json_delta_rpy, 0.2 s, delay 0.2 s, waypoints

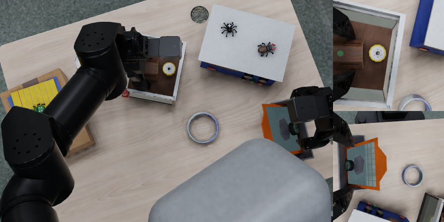R 207 -276 144, 4 30 -95, 99 -16 -1, 79. L 456 0 33, -9 -24 -97, -94 35 0, 63. Camera 157 50 1233, 15 -5 -99, -31 -95 0

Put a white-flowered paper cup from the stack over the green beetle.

{"right": {"position": {"x": 13.6, "y": 28.7, "z": 14.2}, "rotation": {"roll": 0.8, "pitch": -0.5, "yaw": 0.0}, "grip": 0.88}, "left": {"position": {"x": 2.1, "y": -0.1, "z": 2.7}, "rotation": {"roll": -0.1, "pitch": -0.4, "yaw": -0.1}, "grip": 0.67}}
